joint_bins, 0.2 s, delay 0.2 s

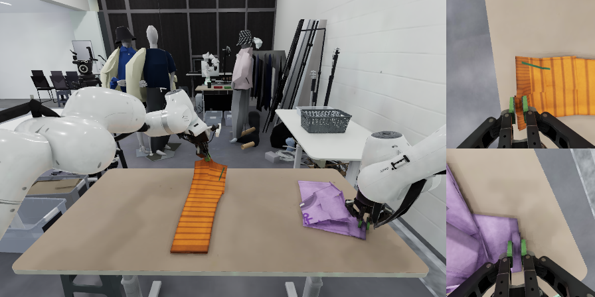R joints 39 -13 -51 -153 -31 148 42, 431 -504 18, 10 -12 -99, -47 -88 6, 12. L joints -21 45 -1 -66 -14 129 82, 766 58 113, 22 -33 -92, -97 7 -25, 12. Camera -158 -32 563, 92 2 -40, 1 -100 -1

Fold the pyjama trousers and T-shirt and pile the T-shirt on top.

128 128 128 128 128 128 128 1 127 106 127 114 128 114 123 0
